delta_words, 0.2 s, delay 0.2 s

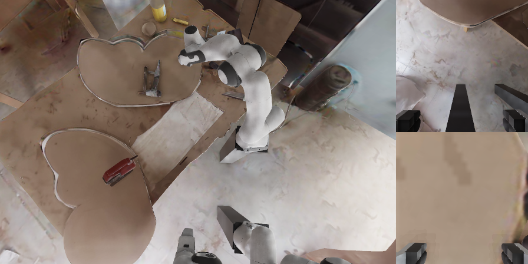R -34 1184 817, 2 100 0, 88 -2 48, 70. L -48 984 -297, 1 100 1, 7 -1 100, 78. Camera 1289, 0 97 25, 100 0 0

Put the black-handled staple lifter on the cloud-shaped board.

R right 98 down 12 away 14 ccw 13 tipleft 1
